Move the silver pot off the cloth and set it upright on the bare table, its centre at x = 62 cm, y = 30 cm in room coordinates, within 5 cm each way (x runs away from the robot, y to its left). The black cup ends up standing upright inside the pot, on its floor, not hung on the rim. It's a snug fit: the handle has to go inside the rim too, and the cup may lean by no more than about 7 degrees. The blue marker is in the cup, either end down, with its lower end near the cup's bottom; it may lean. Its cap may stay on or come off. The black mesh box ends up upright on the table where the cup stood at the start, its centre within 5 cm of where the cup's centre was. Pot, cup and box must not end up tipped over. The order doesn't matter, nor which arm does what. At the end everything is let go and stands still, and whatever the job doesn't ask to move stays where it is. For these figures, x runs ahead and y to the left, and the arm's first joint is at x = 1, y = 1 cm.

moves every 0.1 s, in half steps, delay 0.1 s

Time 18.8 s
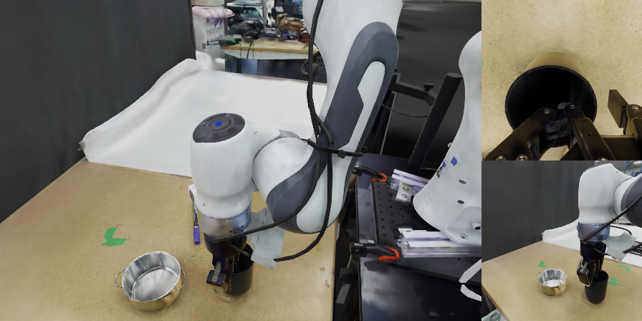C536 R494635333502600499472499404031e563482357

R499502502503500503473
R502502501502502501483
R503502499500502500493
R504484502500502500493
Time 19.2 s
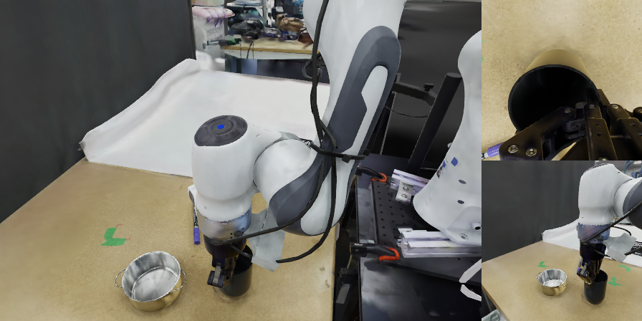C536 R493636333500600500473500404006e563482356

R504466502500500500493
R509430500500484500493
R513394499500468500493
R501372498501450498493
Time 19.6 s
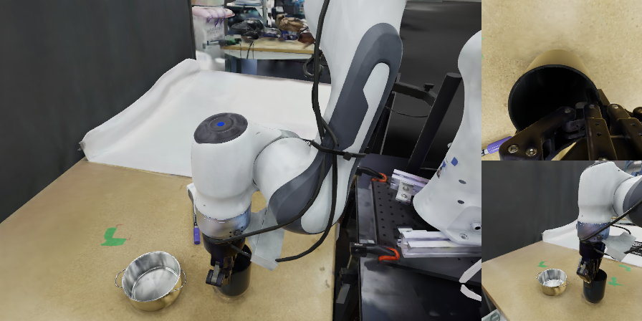C536 R492633332499600500475500403006e565481356

R488362503502438496493
R457394507502430496493
R429430508502428496493
R404466504501426494493
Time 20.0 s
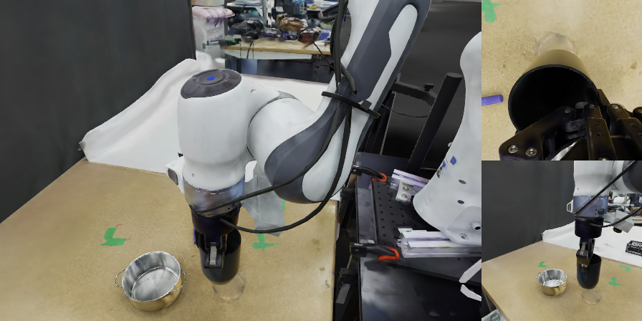C536 R488617331498600500502500400006e571475359

R391490500501426494493
R383506497499428493493
R382512496499430493493
R399518495497444492493
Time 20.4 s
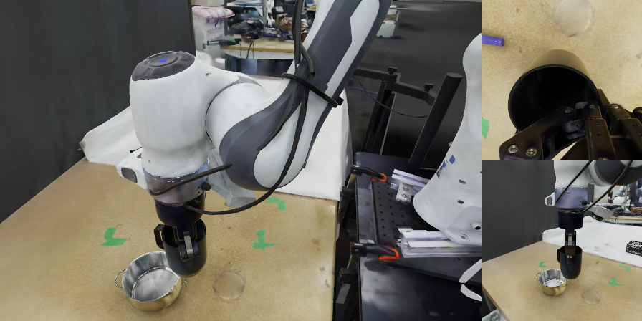C536 R474614332497600502536503407006e566479361

R415520495497458492493
R443520495496472494493
R465518495498482495493
R482508496498488495493
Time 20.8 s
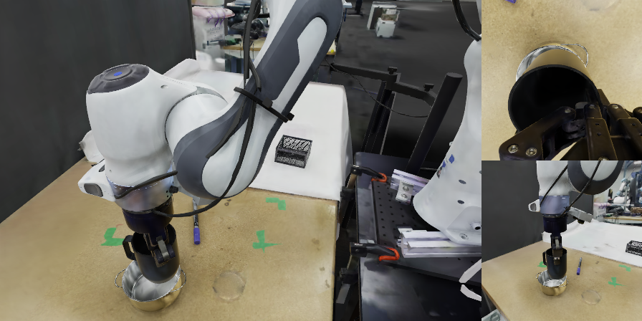C536 R463618331498600501552502415006e558487362

R490498498498492495493
R495490498498492495493
R496486498498492495493
R498486499498492495493
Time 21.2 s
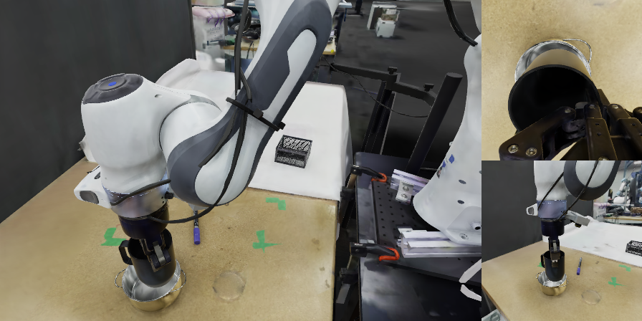C536 R461620331498600501553502415006e556489362

R498486499498494495493
R497488501497496497493
R499492502
hold
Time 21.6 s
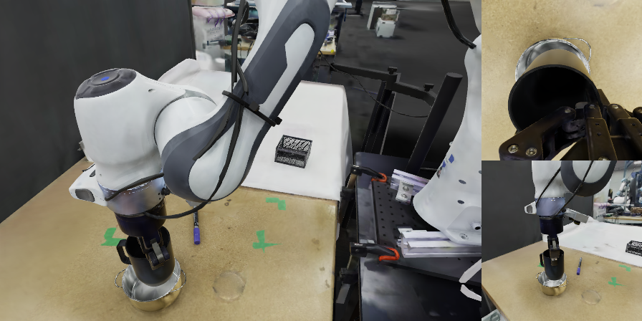C536 R461619331500600501556501417006e556489363

hold
R502502496
R502502495
R502502496
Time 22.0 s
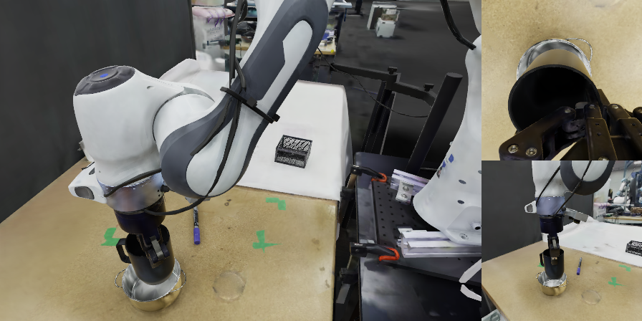C536 R461618331500600501556500417006e556489363

hold
hold
hold
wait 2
R499510502
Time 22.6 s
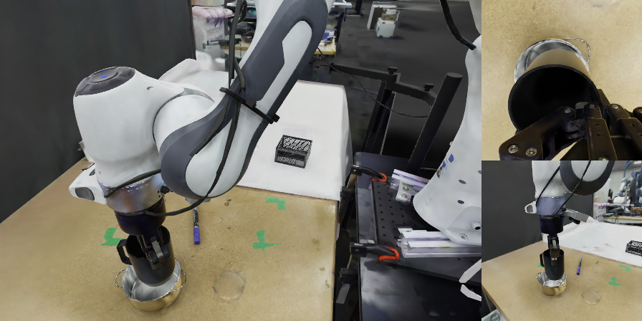C536 R461619331500600500556500417006e556490363

R499520502
R499530502
R497536503
R493540501
R488540501
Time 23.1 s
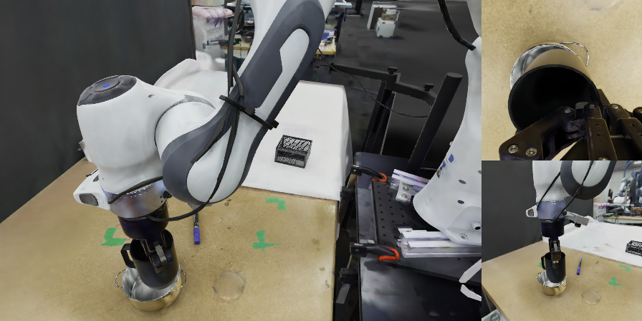C536 R462622331502600500555499417006e555491363

R488542501
R488542501
R488542501
R488540503502498505493
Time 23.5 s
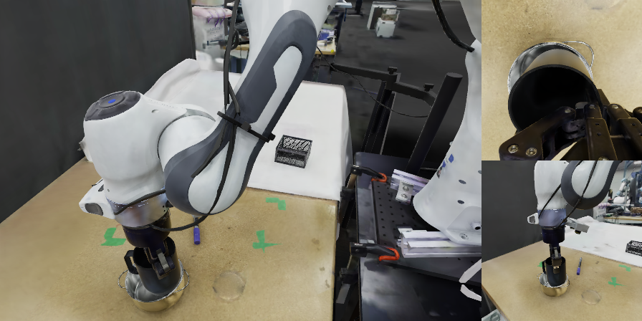C536 R462627331503600499555497416006e553494363

R486538502504498506493
R486536502504498506493
R486532502504496506493
R486528502504496506493
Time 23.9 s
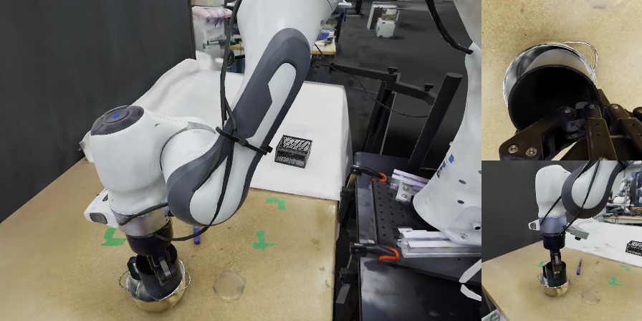C536 R462633331503600498555497416006e551497363

R485518504504496506493
R485512504506496507493
R487508505506498507493
R489508506506498507493
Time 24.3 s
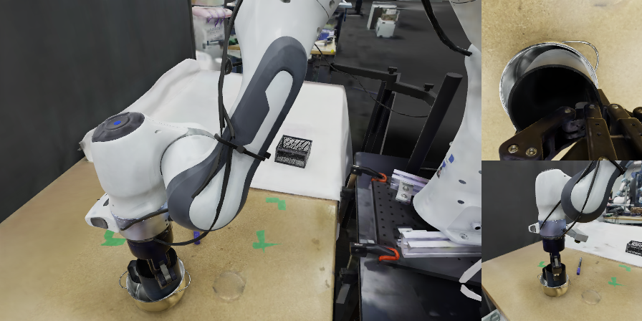C536 R462634331503600498555497416006e550498363

R489508506506498507493
R489508506504498506493
R491508505505498504493
R495506502
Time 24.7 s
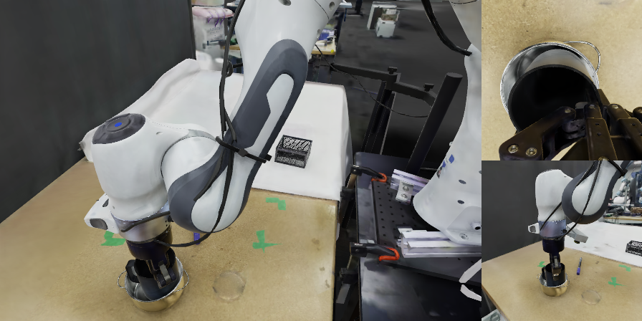C536 R461635331501600499556499417006e550498363

R497506501
R497504501
R499504502
R499504502
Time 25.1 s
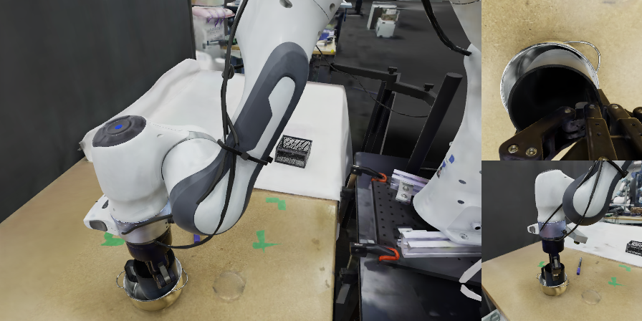C536 R461635331500600500557500418006e550498362

R499504502
R500504500
R500504500500502500533
R500502500500502500533
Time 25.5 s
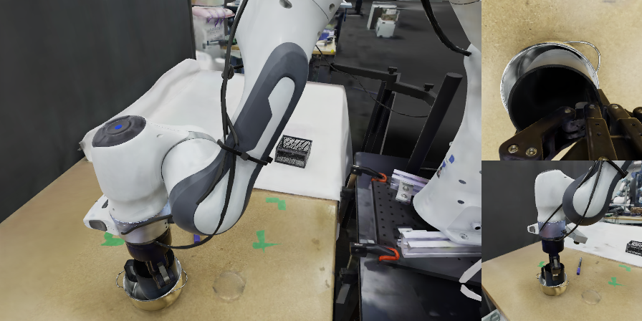C536 R461635331500600500556500417007e550499362

R502502501500500500532
R501496498500500500522
R501472498500500500513
R499448497
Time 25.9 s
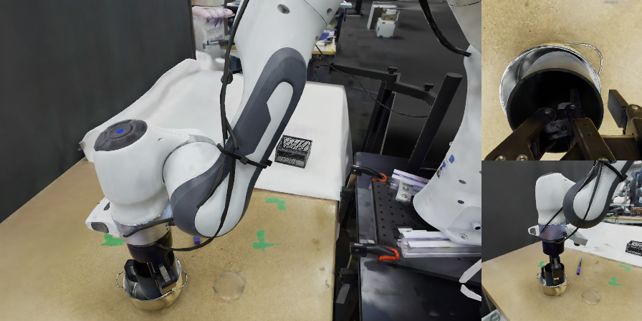C536 R461637332500600501556500417035e549499362

R504416500498512495500
R510386502495524487500
R522382529489550475500
R528390556484570467500
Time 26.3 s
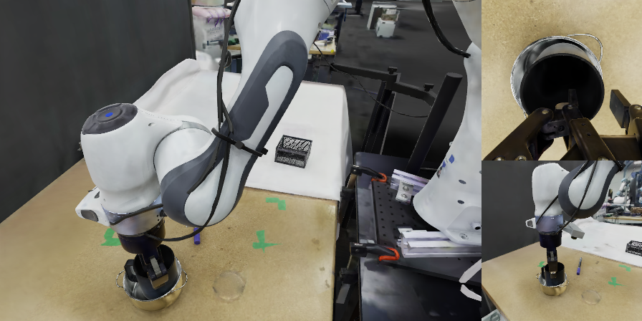C536 R458629332501600500550500413039e551497363

R532430586482584461500
R534470602478588460500
R532500606476592459500
R529516602476592459500
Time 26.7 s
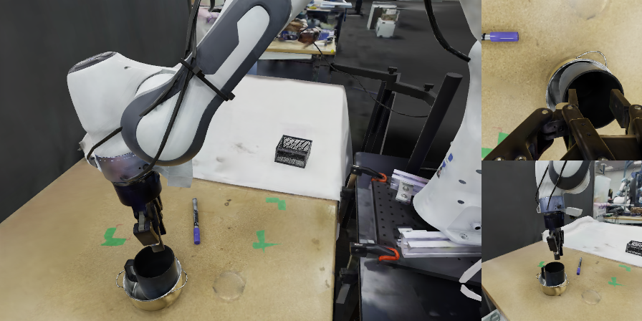C536 R460619346514599491510489401039e553493369

R524522596476592459500
R517522590476592459500
R514518587474592460500
R510514587474592460500
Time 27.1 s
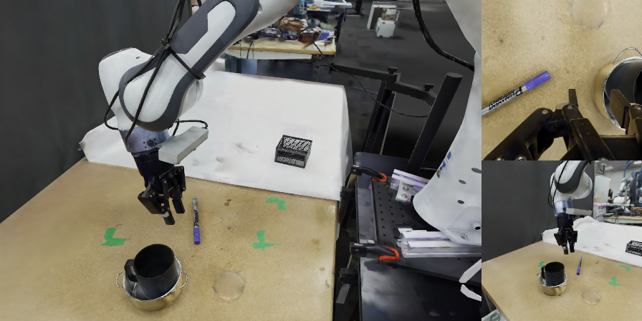C536 R464623365523594474461484409039e551498379

R509512589473594462500
R507510588473594462500
R504516585473594462500
R502520584473592462500
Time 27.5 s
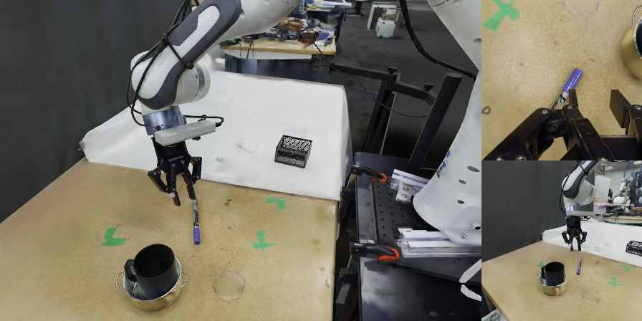C536 R466628382522587455421488440039e550504390

R500536574474578469500
R498552565476564474500
R495560537480542485500
R491560516484524491500
